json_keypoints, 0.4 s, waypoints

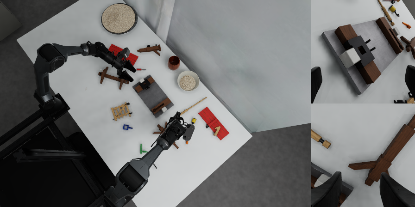R 413 -219 104, 11 14 -98, -88 -46 -16, 45. L 441 153 81, 29 -82 -50, -55 -57 61, 100. Camera 259 -277 1132, 16 20 -97, 77 -64 0
{"right": {"points": [400.7, -235.6, 222.4, 442.0, -204.0, 109.4, 384.6, -233.8, 99.1]}, "left": {"points": [406.6, 250.5, 141.4, 408.3, 118.5, 117.7, 473.8, 186.8, 44.3]}}

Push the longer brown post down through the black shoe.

{"right": {"points": [387.6, -304.6, 181.5, 421.1, -250.9, 74.6, 357.7, -261.9, 68.7]}}
